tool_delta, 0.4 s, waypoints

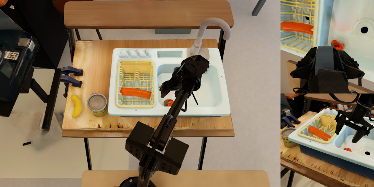R 96 634 310, -34 94 -5, 93 34 13, 43. Camera 723, 0 90 44, 100 0 0

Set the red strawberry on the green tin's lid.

R492519502500503528501
